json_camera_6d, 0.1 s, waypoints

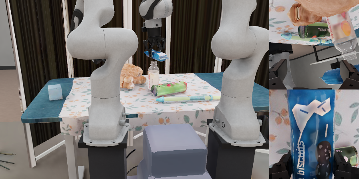R 121 -204 1437, 9 94 32, 94 -19 30, 48. L -75 -160 1443, 84 51 -20, 47 -49 73, 73. Camera 458, -1 -95 -30
{"right": {"position": [0.121, -0.204, 1.437], "rotation": [-0.339, -0.274, 0.900, 0.937, -0.185, 0.296], "gripper": 0.048}, "left": {"position": [-0.075, -0.160, 1.443], "rotation": [-0.271, 0.709, 0.651, 0.473, -0.490, 0.732], "gripper": 0.073}}

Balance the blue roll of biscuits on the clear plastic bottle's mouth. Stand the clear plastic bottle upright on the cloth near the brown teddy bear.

{"right": {"position": [0.112, -0.194, 1.448], "rotation": [-0.362, -0.275, 0.891, 0.930, -0.179, 0.322], "gripper": 0.036}, "left": {"position": [-0.070, -0.165, 1.437], "rotation": [-0.269, 0.710, 0.651, 0.461, -0.499, 0.734], "gripper": 0.073}}
